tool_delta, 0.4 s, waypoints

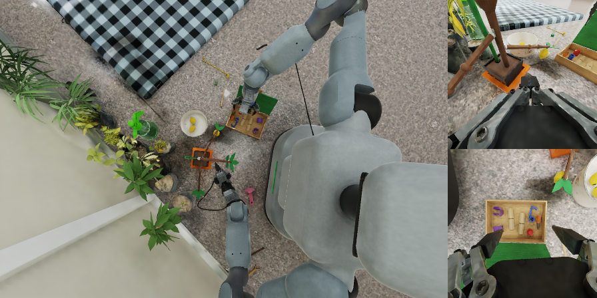R 95 1117 262, -9 95 -30, -96 0 29, 99. L -57 1134 -10, -38 50 77, 90 0 45, 0. Camera 1251, -1 100 6, 100 1 0

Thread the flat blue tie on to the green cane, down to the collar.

R458470497499483502501 L500500500
